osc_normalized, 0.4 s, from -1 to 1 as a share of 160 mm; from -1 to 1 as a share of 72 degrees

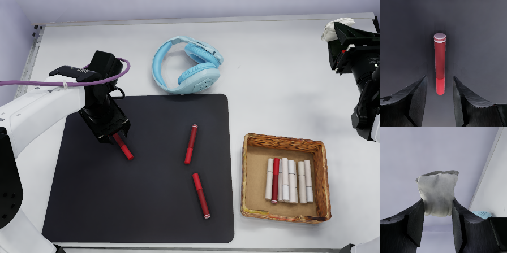R 507 -323 216, 100 2 -6, -6 0 -100, 37. L 329 215 40, 15 13 -98, 61 -79 -1, 34. Camera 10 -17 737, 44 5 -89, 2 -100 -4

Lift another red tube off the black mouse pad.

[0.000, 0.000, 0.000, 0.000, 0.000, 0.000, 1.00, -0.014, 0.003, -0.082, 0.001, 0.002, 0.000, 0.29]
